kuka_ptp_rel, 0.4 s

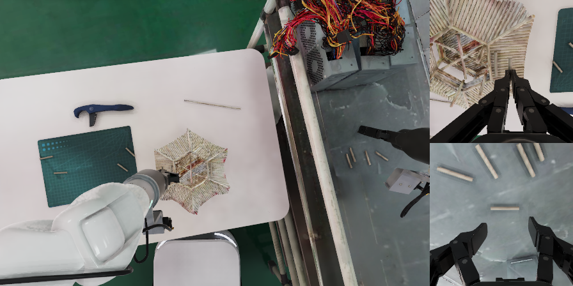R joints 113 -45 -102 43 -83 -65 -80, 526 -455 230, 27 -5 -96, 21 98 1, 53. L joints -103 76 95 -77 105 76 21, 423 97 153, 11 -3 -99, -5 100 -3, 3. Camera 452 1 865, 7 -7 -100, -1 -100 7

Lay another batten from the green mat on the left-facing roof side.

R: PTP_REL {A1 -1.79, A2 -0.29, A3 0.26, A4 -1.15, A5 0.28, A6 1.54, A7 -0.81}
R: GRIP(53.6)
L: PTP_REL {A1 0.77, A2 0.56, A3 0.26, A4 0.85, A5 0.54, A6 -0.61, A7 0.05}
L: GRIP(0.8)
